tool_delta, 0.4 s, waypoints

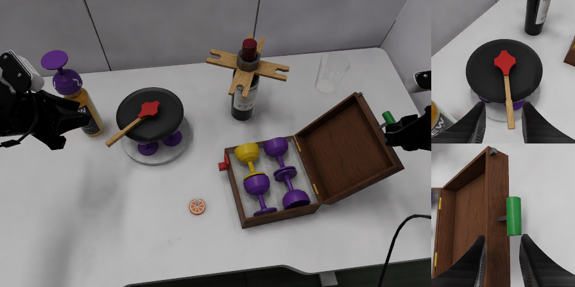R 321 472 310, -13 82 56, 98 0 22, 26. L -247 472 344, 57 64 51, 67 0 -74, 29. Camera 694, 0 86 51, 100 0 0

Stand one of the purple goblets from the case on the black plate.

R501502497499500500499 L500500500500500500501
